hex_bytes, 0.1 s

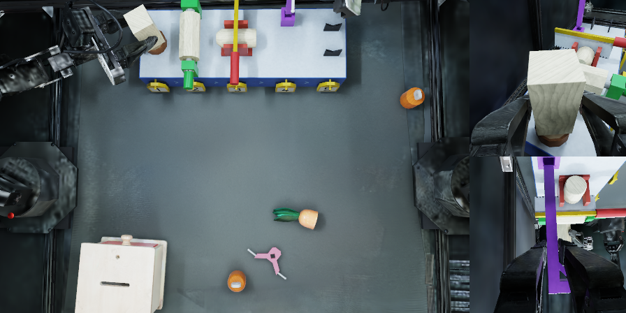R 72 661 356, -76 65 3, -4 0 -100, 11. L -217 722 312, 85 26 47, 48 0 -88, 42. Camera 868, -6 99 8, 100 6 0

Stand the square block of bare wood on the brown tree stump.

80F80080D800800800FEF7E97FF8048007EC7FC7F9
